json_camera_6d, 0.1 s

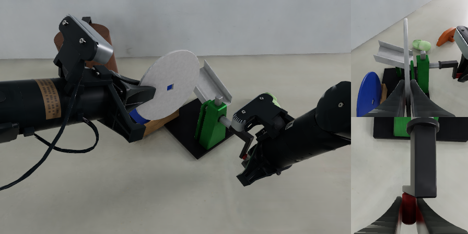R 148 87 465, -25 41 88, 77 -46 44, 13. L -46 -40 368, 70 -17 69, 63 59 -50, 4. Camera 451, -1 -69 -72
{"right": {"position": [0.148, 0.087, 0.465], "rotation": [-0.586, -0.785, 0.200, 0.770, -0.463, 0.439], "gripper": 0.013}, "left": {"position": [-0.046, -0.040, 0.368], "rotation": [0.323, -0.789, -0.523, 0.631, 0.591, -0.502], "gripper": 0.004}}

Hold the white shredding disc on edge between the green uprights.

{"right": {"position": [0.148, 0.087, 0.465], "rotation": [-0.586, -0.785, 0.201, 0.770, -0.462, 0.440], "gripper": 0.000}, "left": {"position": [-0.032, -0.022, 0.376], "rotation": [0.281, -0.813, -0.510, 0.604, 0.563, -0.564], "gripper": 0.000}}
